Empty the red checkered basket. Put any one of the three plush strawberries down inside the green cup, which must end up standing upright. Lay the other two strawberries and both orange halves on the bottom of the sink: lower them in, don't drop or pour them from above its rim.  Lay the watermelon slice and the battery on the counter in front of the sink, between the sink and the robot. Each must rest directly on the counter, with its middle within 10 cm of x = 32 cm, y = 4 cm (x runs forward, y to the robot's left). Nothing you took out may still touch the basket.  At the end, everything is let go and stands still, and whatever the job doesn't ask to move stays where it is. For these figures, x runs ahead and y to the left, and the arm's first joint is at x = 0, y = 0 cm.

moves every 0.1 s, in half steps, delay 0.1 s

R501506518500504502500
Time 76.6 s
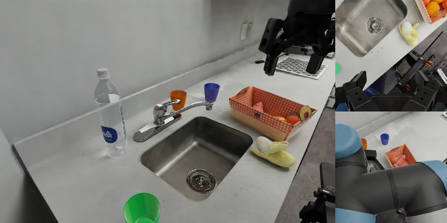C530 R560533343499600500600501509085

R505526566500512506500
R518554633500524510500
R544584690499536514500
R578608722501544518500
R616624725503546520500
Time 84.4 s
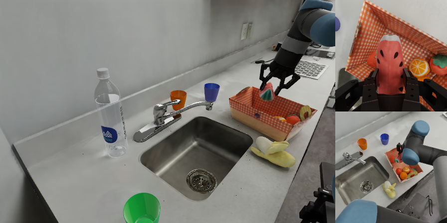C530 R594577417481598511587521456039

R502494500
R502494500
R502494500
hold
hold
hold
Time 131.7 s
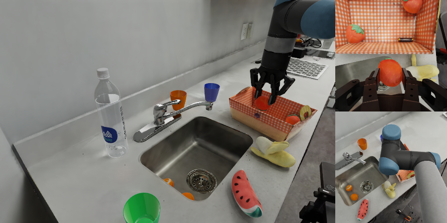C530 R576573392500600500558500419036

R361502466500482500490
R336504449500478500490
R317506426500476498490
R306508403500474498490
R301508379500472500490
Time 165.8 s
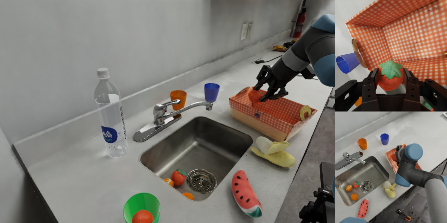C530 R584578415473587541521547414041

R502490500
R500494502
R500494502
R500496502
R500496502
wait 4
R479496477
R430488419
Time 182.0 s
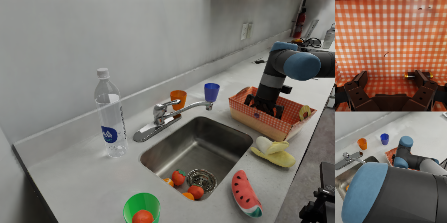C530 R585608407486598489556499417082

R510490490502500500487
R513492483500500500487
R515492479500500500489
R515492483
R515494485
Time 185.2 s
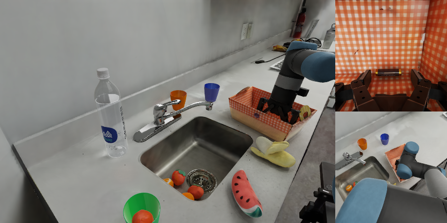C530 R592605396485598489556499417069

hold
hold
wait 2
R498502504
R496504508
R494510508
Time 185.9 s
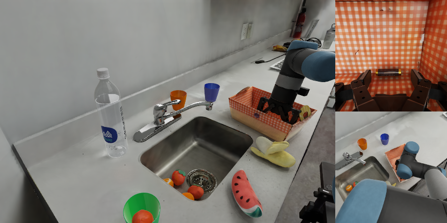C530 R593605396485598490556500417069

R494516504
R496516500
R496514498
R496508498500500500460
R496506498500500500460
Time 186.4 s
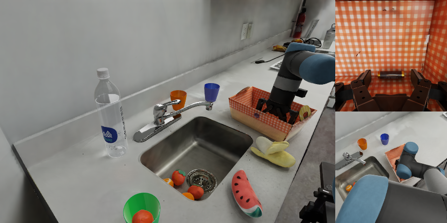C530 R592607397486598490556500417068

R498504498500500500460
R498504498498500500460
R498504498498500500460
R498504498498500500460
R498504498500500500460
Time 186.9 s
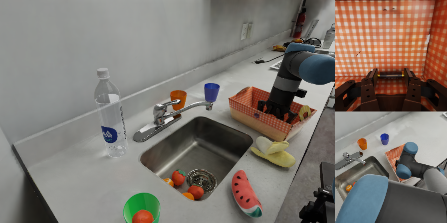C530 R592607397486598490556500417046

R498504498
R498504498
R498504498
R498504498
R500492498
R502480500
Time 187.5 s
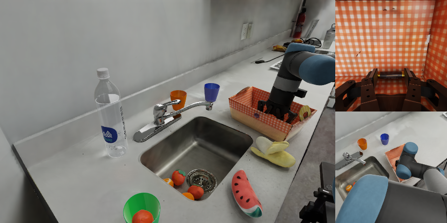C530 R592607397486599490556500417045

R504470502
R504468504
R506466504
R506464506
R506464506
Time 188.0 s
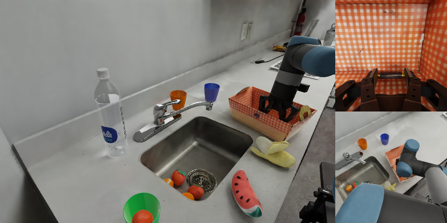C530 R592601397486598490556500417046

R506464506
R504476504
R506476506
R506472506
R506462506
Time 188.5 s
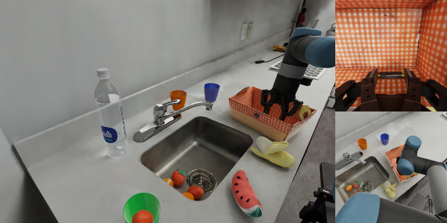C530 R593595398486598490556499417046

R506462506
R506464506
R508464506
R506464506
R506462506
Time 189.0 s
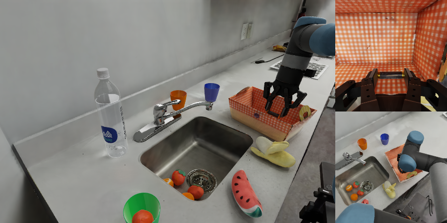C530 R594588398486598490556499417046

R504474504
R506476504
R506476504
R506478504
R502488504
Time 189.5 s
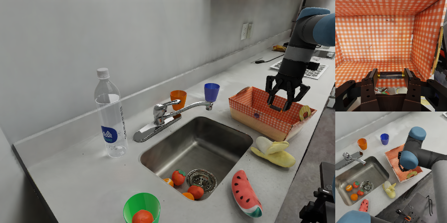C530 R595582399486598490556500417046

R502496502
R502496502
R502496502
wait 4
R479494479500496498490
R431484423504486490490
R382476353511476484490
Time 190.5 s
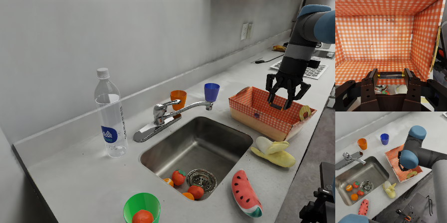C530 R593581397487599490558499418046

R369480304517470481490
R393490305517472483490
R436500355513480489490
R473502429506490494490
R493504482
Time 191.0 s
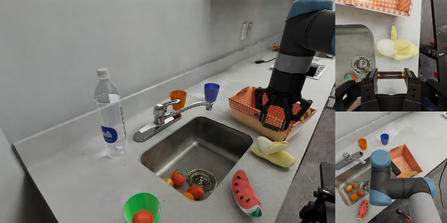C530 R572578361500600499572500430046

R498502500
hold
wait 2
R492516492
R475552471
R459594440
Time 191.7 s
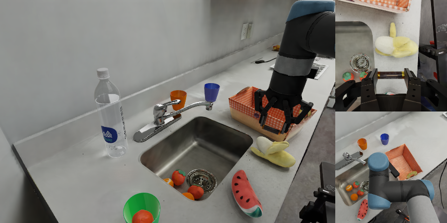C530 R570579360500600500572500431046

R454618416
R462610408
R475578429
R490538462
R499512488
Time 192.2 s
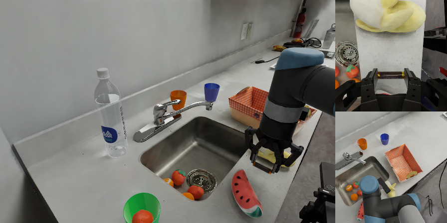C530 R562600344500600500572500431045

R500502496
R500502498
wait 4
R500514500
R500524500
R500530498
R500526498
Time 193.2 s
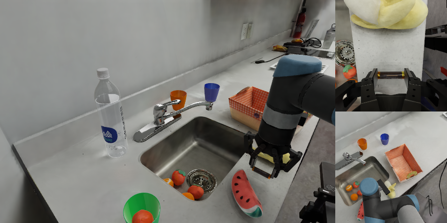C530 R562603343500600500572500431045

R500524500
R500516500
R500512500
R500512500
R500510500500500500524
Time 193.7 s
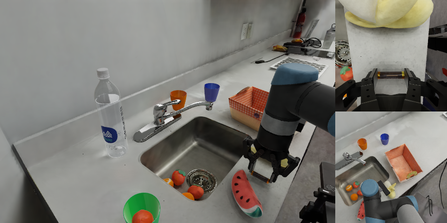C530 R562607343500600500572500431045

R500504500500500500524
R500500500500500500524
R500500500500500500517
hold
hold
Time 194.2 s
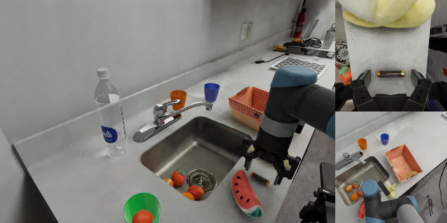C530 R562608343500600499572499431070

hold
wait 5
R500488500500500500515
R500476500500500500515
R500466502500500500513
R500464502
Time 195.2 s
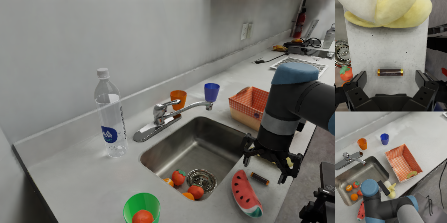C530 R562606343500600499572499431084

R500464502
R500476502
R500488504
R500498504
hold
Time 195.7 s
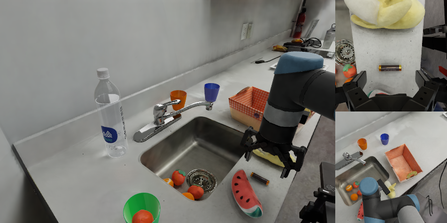C530 R562601343500600499572499431084

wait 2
R498486504
R496454510
R493410516
R495372512
R500356500
R505368488
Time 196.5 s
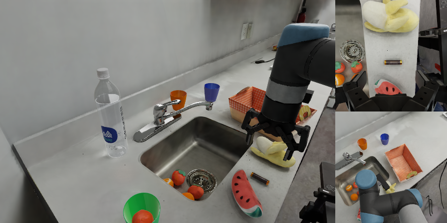C530 R562584345501600499572499431084

R505408486
R502456492
R500488498
hold
hold
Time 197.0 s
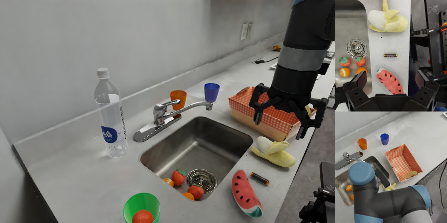C530 R562569343500600499572499431084

hold
hold
hold
hold
hold
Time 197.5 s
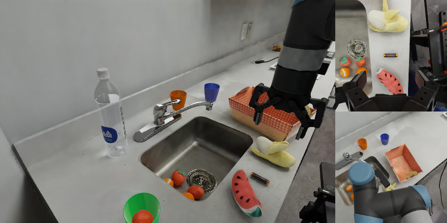C530 R562569343500600499572499431084

hold
hold
hold
hold
hold
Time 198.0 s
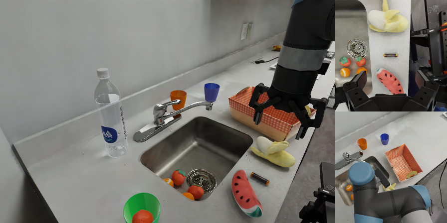C530 R562569343500600499572499431084

done
